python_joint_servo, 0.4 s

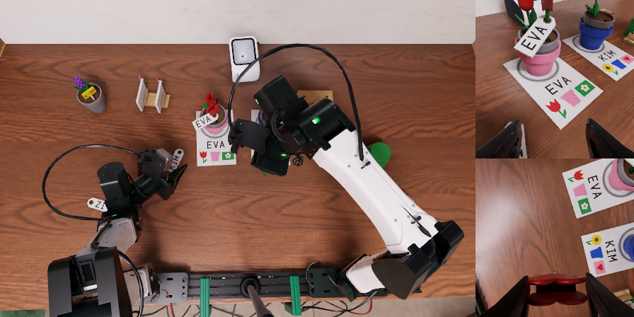R joints 35 96 97 -76 -13 -38, 270 -19 247, 8 33 -94, 96 -27 -1, 40. L joints 12 79 15 29 49 23, 307 182 106, 68 -62 -39, -65 -76 8, 48. Camera 32 51 926, 33 -3 -94, -2 -100 3
right.servo_j([0.604, 1.681, 1.699, -1.321, -0.227, -0.658])
right.gripper.move(0.040)
left.servo_j([0.203, 1.380, 0.261, 0.508, 0.850, 0.393])
left.gripper.move(0.048)

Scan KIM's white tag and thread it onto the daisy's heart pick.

right.gripper.move(0.000)
left.servo_j([0.196, 1.395, 0.201, 0.576, 0.603, 0.338])
